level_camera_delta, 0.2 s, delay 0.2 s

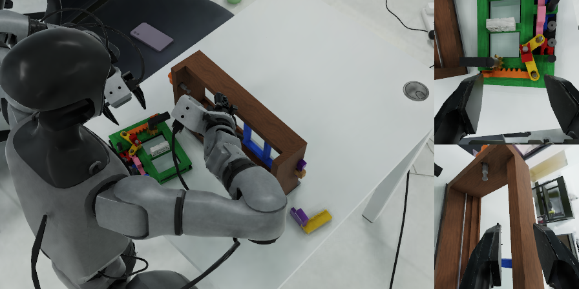R -3 863 665, -7 40 91, 48 -79 39, 32. L -192 951 705, 39 87 -29, -84 20 -51, 62. Camera 1054, 0 84 55, 100 0 0

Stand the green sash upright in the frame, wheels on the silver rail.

R499496502501499500501 L531515479485502515501
